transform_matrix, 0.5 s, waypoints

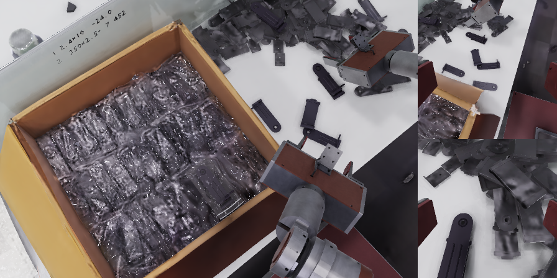R 612 -428 88, 72 0 -69, 0 -100 0, 84. L 434 -106 331, 22 -68 -71, -96 -29 -1, 84. Base. Camera 407 191 1102, 23 -20 -95, -65 -76 0
right matrix: 0.692 -0.004 0.722 0.612 -0.003 -1.000 -0.004 -0.428 0.722 0.001 -0.692 0.088; gripper: 0.084
left matrix: 0.201 -0.956 0.216 0.434 -0.676 -0.294 -0.675 -0.106 0.709 -0.011 -0.705 0.331; gripper: 0.084
base: 0.000 0.000 0.000

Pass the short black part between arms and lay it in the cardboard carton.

right matrix: 0.692 -0.003 0.722 0.612 -0.002 -1.000 -0.002 -0.428 0.722 0.000 -0.692 0.088
left matrix: 0.200 -0.956 0.216 0.435 -0.677 -0.294 -0.675 -0.106 0.708 -0.012 -0.706 0.332
base: 0.024 0.002 0.000
